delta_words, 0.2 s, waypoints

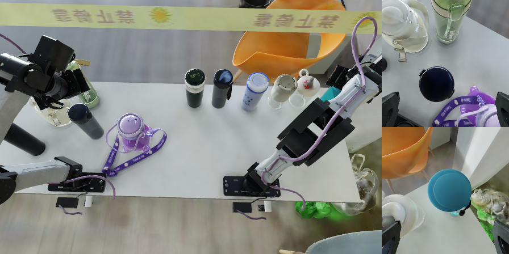R 539 694 482, 36 76 55, 84 -1 -54, 88. L -372 624 405, -19 88 43, 89 -3 45, 90. Camera 926, 0 91 42, 100 0 0

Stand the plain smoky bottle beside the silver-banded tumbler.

R left 31 up 20 near 33 cw 4 tipleft 2 open 1 L right 6 down 16 near 30 tipnear 1 ccw 6 tipleft 2
